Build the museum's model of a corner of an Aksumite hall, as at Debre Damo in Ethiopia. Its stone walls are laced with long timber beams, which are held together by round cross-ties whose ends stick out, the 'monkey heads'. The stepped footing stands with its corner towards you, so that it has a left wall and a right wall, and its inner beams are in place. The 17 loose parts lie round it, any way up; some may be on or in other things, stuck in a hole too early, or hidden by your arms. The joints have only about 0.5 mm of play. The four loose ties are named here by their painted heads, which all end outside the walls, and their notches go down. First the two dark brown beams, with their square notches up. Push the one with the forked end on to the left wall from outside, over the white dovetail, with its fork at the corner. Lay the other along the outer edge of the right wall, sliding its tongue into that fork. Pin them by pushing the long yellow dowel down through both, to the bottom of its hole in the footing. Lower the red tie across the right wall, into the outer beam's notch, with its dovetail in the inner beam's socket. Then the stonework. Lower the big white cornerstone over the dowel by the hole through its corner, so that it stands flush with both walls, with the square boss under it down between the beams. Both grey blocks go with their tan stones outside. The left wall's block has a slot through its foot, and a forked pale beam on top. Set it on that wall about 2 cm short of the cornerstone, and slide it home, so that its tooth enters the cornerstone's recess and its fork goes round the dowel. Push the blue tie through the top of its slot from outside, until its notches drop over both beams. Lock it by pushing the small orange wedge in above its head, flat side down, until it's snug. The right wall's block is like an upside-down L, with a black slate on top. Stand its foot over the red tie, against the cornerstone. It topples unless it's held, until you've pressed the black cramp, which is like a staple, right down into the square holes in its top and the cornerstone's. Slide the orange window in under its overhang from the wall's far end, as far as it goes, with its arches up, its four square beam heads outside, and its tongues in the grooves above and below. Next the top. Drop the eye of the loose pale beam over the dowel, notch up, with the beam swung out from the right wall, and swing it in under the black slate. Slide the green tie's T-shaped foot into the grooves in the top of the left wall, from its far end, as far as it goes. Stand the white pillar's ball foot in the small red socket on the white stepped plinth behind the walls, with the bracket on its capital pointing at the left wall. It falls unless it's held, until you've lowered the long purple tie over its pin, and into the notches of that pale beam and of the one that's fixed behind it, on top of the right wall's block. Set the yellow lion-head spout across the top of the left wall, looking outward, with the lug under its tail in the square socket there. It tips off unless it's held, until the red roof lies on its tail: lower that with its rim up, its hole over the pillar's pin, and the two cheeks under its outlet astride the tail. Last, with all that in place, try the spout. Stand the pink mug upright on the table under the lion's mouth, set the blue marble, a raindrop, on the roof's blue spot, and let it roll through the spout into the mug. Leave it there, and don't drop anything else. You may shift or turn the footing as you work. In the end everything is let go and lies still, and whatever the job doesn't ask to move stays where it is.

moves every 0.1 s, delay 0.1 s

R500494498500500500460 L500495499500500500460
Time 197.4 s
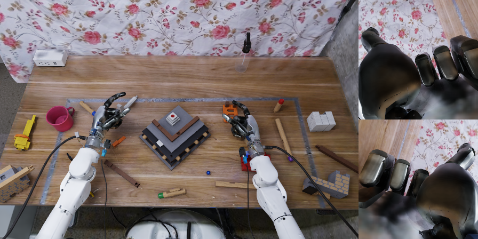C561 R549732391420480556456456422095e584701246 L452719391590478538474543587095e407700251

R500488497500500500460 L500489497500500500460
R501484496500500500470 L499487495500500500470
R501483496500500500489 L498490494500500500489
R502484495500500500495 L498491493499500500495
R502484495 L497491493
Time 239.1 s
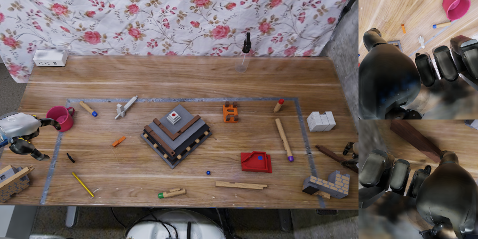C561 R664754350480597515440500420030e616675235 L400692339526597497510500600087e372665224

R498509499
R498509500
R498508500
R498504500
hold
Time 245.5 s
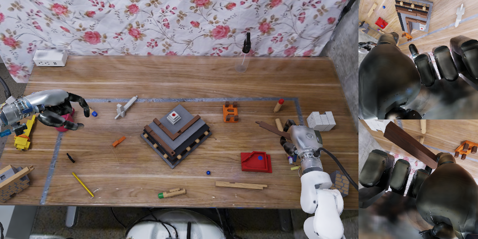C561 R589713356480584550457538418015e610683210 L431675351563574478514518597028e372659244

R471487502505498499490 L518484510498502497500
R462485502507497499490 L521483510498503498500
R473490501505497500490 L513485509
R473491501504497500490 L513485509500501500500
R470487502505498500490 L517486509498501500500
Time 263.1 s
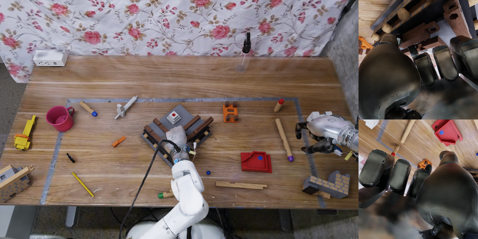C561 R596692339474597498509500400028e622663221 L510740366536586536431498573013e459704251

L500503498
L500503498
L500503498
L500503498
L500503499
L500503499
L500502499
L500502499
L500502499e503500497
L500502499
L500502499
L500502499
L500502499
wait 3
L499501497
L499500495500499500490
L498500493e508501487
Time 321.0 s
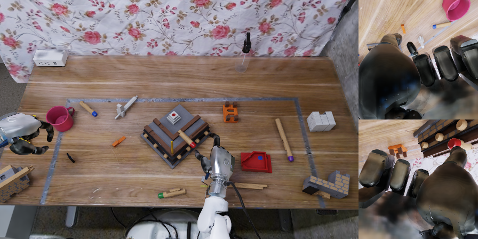C561 R527734355458558570432531434071e560710208 L400692339526597497509500600015e370658222

R530497509495498489500
R530496510495498489500
R532499511494497488500
R530498511496498490500
R531497512496498489500
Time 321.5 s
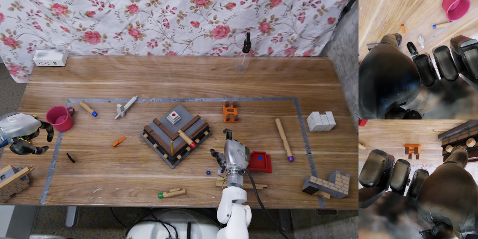C561 R542734359468573561442536427072e573708214 L400692339526597497509500600015e370658222

R533500512493498487500
R531498512495498489500
R529497512496498490500
R532501511494497488500
R530500511495498489500e525488518
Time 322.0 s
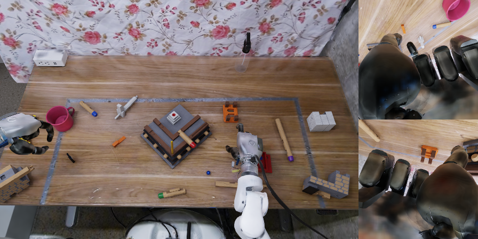C561 R556735363481584550452537420072e585704222 L400692339526597497509500600015e370658222

R531499512495498488500
R532502512493497487500
R528501511494498489500
R530500512495498489500
R533502513494497488500
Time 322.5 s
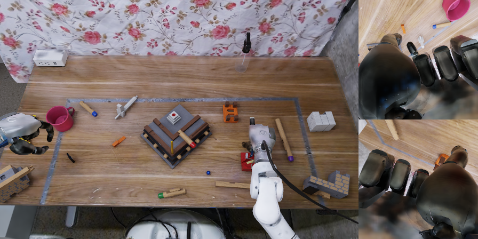C561 R570736368496591540463536414072e596698230 L400692339526597497509500600015e370658222

R531502511495498489500
R531501511494498489500
R532503512493497487500
R530501511494498489500
R530501511494498489500
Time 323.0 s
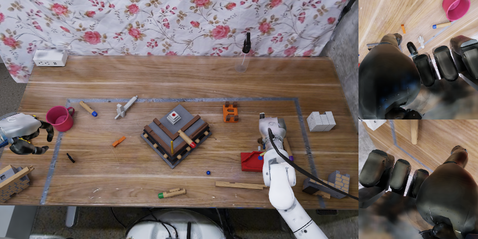C561 R586736373513594530474533409072e603691237 L400692339526597497509500600015e370658222

R532503512493497488500
R530502511495498489500
R530501511495498489500
R532504511493497487500
R530502510494498489500
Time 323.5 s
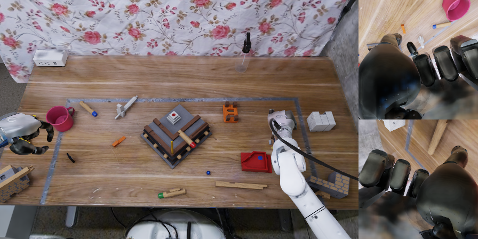C561 R600738377530593521485526405072e607684244 L400692339526597497509500600015e370658222

R530502510494498489500
R533504511493497488500
R530503510494498489500
R531501510494498489500
R532503511493497488500
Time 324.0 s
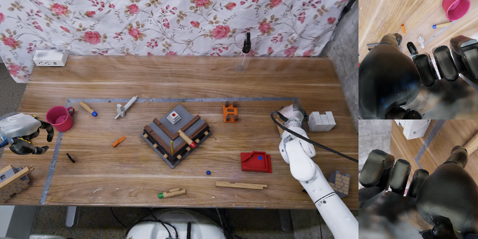C561 R614739382547588513493518402072e609679252 L400692339526597497509500600015e370658222

R530503509494498489500
R530503510494498489500
R532505511493497488500
R528504510494498490500
R524504508495499492500
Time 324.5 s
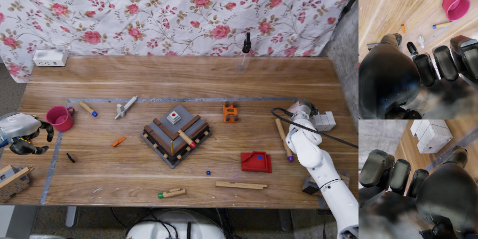C561 R630740386563577505500507400072e607675259 L400692339526597497509500600015e370658222

R521505507495498492500
R520505506496499493500
R516504505497499495500
R511503504497499497500
R509504502
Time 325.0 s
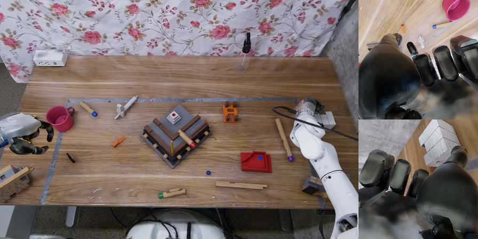C561 R638742389571571502502500400072e605673265 L400692339526597497509500600015e370658222

R507505502
R507506501
R506506501
R506505501
R506505501
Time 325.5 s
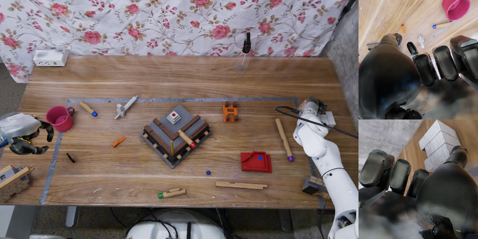C561 R642744389571571502503500400072e605673267 L400692339526597497509500600015e370658222

R505504501
R502503500
hold
hold
hold
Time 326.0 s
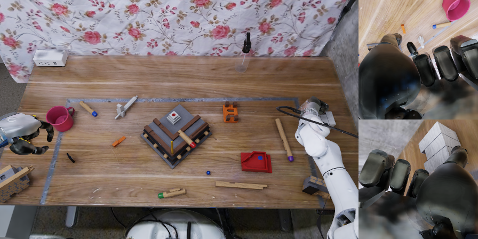C561 R643744390571571502503500400072e604673267 L400692339526597497509500600015e370658222

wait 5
R503505500
R505509499
R506509499
R504504500
R503504500
R504504501
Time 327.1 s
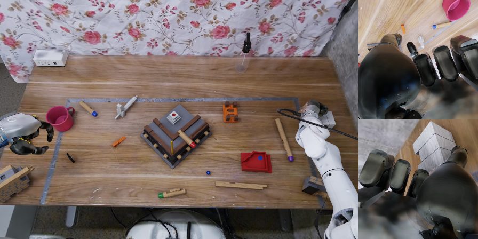C561 R645748389571571501503499400072e603674268 L400692339526597497509500600015e370658222

R505505501
R505505501
R504503501
R502501501
hold
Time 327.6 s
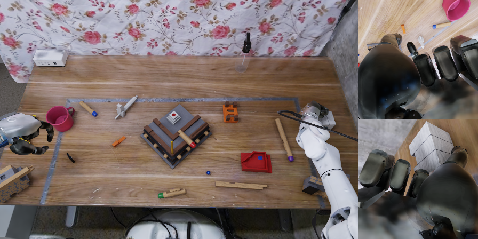C561 R646751389571571501503499400072e602674269 L400692339526597497509500600015e370658222

R501498501
R501498501
R501498501
hold
R501499501501500500460
R501499501501500500460
R501500500500500499460
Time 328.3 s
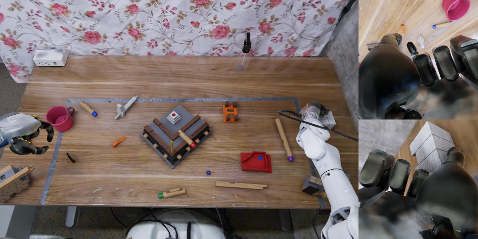C561 R646751389571571502503500400059e602674269 L400692339526597497509500600015e370658222

R501500499500500499460
R500500500500501500460
hold
hold
hold
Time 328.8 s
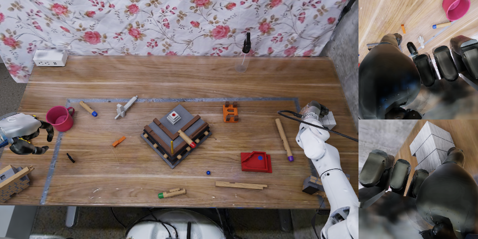C561 R647751389571570501502500400059e602674269 L400692339526597497509500600015e370658222

hold
R500490500
R500480500
R500472501
R499472502
R499483502
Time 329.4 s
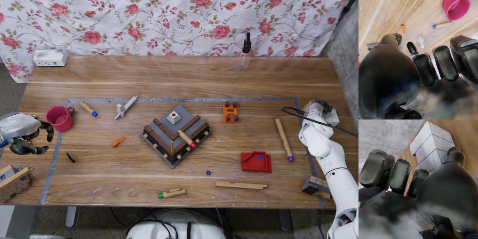C561 R647743389571570501502499400059e605672267 L400692339526597497509500600015e370658222

R499493501
R499498500
hold
hold
hold
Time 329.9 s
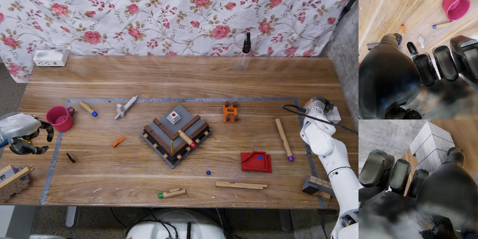C561 R646741389571570501502500400059e607671266 L400692339526597497509500600015e370658222

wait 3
R481489496499498503490
R462477492497497507490
R456475494497495509490
R461480495497495510490
R467486493496496510490
R480490496498497506490
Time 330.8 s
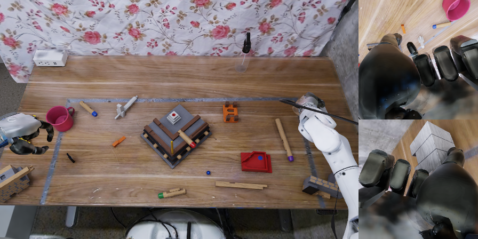C561 R628733385559581500508494401059e610668263 L400692339526597497509500600015e370658222

R479490497498497506490
R472489494496497508490
R464487494496496510490
R478488499499497506490
R479490498498497506490
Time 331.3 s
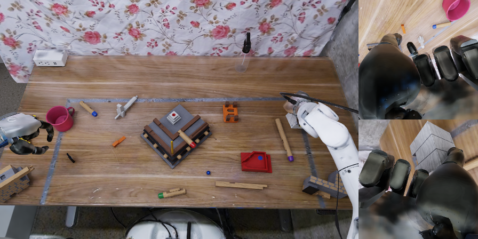C561 R615728383548588499515491402059e611666263 L400692339526597497509500600015e370658222

R473490494496497508490
R465486495497496510490
R477489498499497507490
R477491497498497507490
R471490494496497508490
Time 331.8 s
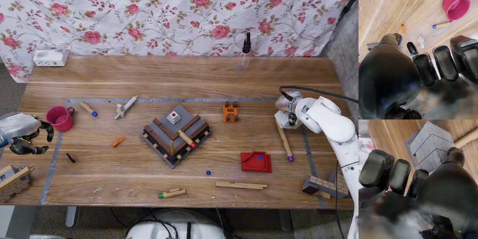C561 R603724380536593496521487403059e611665264 L400692339526597497509500600015e370658222

R464487495496496510490
R477490498498497506490
R478491498498498507490
R472490494497497509490
R464488494496496510490
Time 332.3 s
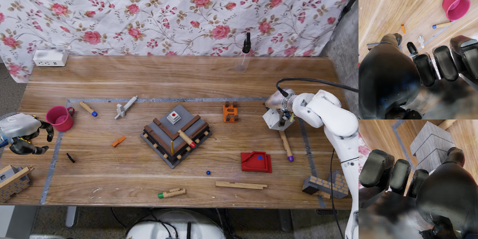C561 R589720377522597492528485405059e610664266 L400692339526597497509500600015e370658222

R478492497498497506490
R476491498498497507490
R472491495496497509490
R464488494496496510490
R478492497498498506490
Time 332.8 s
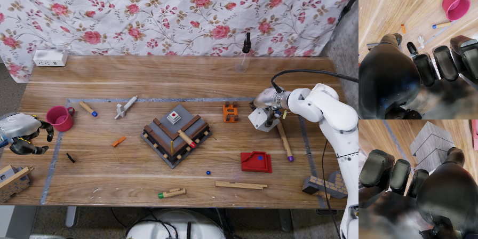C561 R574715374509599487536484408059e608664269 L400692339526597497509500600015e370658222

R478492497498498507490e499495505
R471490495496497509490e498494506
R465489494496496510490
R478494496497498506490
R478494496497497506490
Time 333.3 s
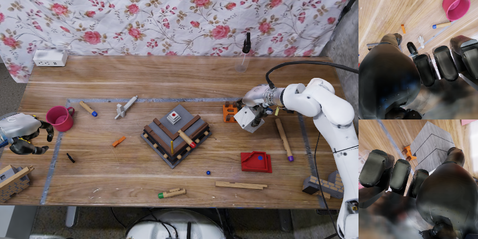C561 R561711372497598482542485411059e606664272 L400692339526597497509500600015e370658222

R472491495496497509490
R463488493496496511490
R477493496497498506490e499495505
R478493496497498506490e499494505
R473492495497497508490
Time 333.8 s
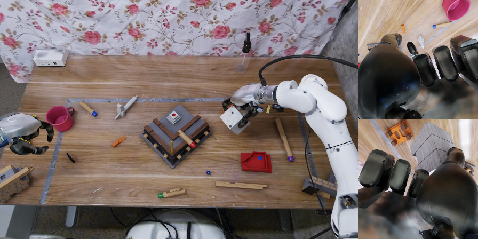C561 R549707369486596476548485414059e604664275 L400692339526597497509500600015e370658222

R464490493496496511490
R476494496497497507490
R477493496497497506490
R471491494496497509490e495497507
R463489493496496511490e493497508
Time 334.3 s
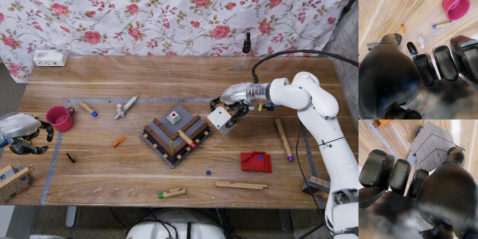C561 R534703366473591469556489418059e601664278 L400692339526597497509500600015e370658222

R478495496497498506490
R477495496497497506490
R470491495496497509490
R463489493495496511490
R477494495497497507490
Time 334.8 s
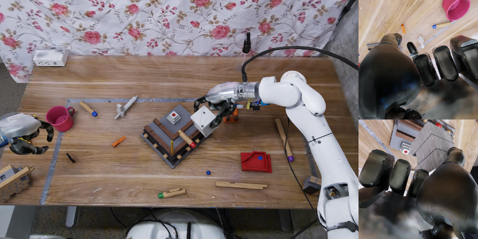C561 R520699364462584462561492421059e597664281 L400692339526597497509500600015e370658222

R477495495497497507490
R471493494496497509490e491499507
R464491493495496511490e487500509
R477495496497497506490
R480499496498498504490
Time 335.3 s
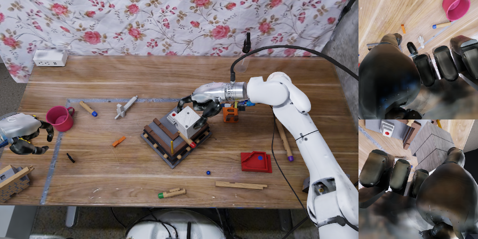C561 R508696361454577455566496425059e592666284 L400692339526597497509500600015e370658222

R479499496498499504490
R478499496498499505490
R482500496498499504490
R486500497499499503490
R488500498
